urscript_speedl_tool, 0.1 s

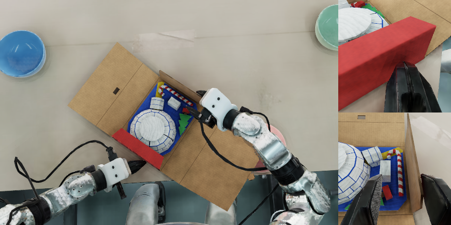R 63 744 197, -70 49 52, 59 -3 81, 42. L -68 789 45, 83 43 36, 40 0 -92, 0. Camera 826, 0 98 22, 100 0 0

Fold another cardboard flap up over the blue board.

speedl(in_tool([-0.010, -0.010, 0.011, 0.00, -0.06, -0.01]), a=5) # right
rq_move(124) # right
speedl(in_tool([-0.004, 0.000, 0.000, 0.00, 0.00, 0.00]), a=5) # left
rq_move(255) # left
